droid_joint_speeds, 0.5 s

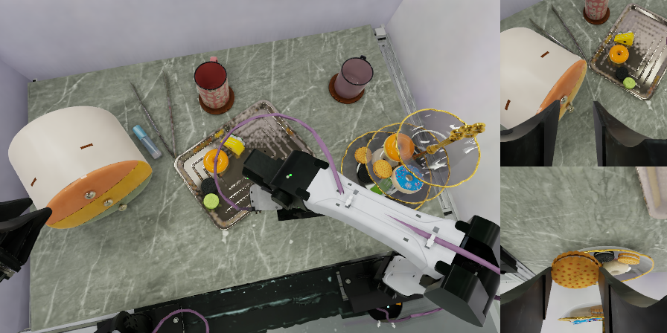R joints 44 100 76 -76 9 -40, 214 -168 110, 0 -23 -97, 100 -8 2, 46. L joints 25 63 91 -69 51 35, 251 294 375, 76 -49 -42, -54 -84 0, 34. Camera 148 3 761, 25 -5 -97, -20 -98 0

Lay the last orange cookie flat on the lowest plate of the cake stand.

[0.09, -0.45, -0.50, 0.02, 0.11, -0.42, 0.56, 0.00, 0.00, 0.00, 0.00, 0.00, 0.00, 0.60]
